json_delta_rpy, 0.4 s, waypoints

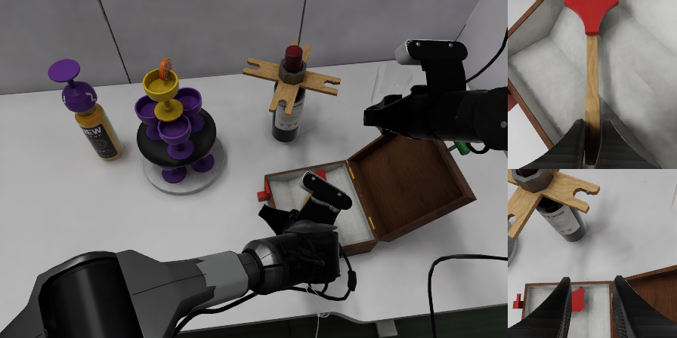R 358 -228 245, 64 24 -73, 12 -97 -22, 27. L 269 -100 56, 49 -5 -87, -54 -80 -26, 11. Camera 17 1 694, 51 -5 -86, -10 -99 0

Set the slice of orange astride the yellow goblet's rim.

{"right": {"position": {"x": -58.6, "y": -118.3, "z": -16.3}, "rotation": {"roll": -3.9, "pitch": 10.6, "yaw": 2.1}}, "left": {"position": {"x": 2.0, "y": 1.0, "z": -0.5}, "rotation": {"roll": 0.1, "pitch": -0.7, "yaw": -0.2}, "grip": 0.09}}
